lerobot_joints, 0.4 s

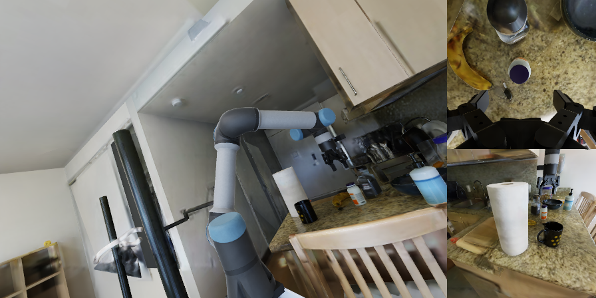R joints -189 -63 81 -108 -90 12, 678 26 188, 0 0 -100, -37 -93 -1, 85. Camera -210 -589 336, 46 87 19, 85 -36 -39
{"j1.pos": -189.3, "j2.pos": -63.1, "j3.pos": 81.2, "j4.pos": -108.1, "j5.pos": -89.8, "j6.pos": 12.5, "grip.pos": 100}

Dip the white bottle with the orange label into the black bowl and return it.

{"j1.pos": -189.0, "j2.pos": -62.4, "j3.pos": 80.8, "j4.pos": -108.3, "j5.pos": -89.8, "j6.pos": 12.4, "grip.pos": 100}
